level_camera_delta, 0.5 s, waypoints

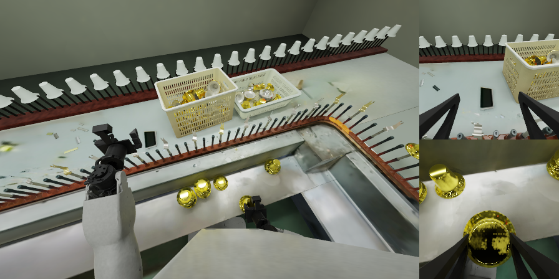R 227 831 75, -9 76 64, 99 1 12, 59. L -348 435 297, -23 26 94, 97 0 24, 89. Base. Head 0 58. Camera 944, 0 85 53, 100 0 0

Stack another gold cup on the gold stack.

R537452548500501502476 L500500500500500500499
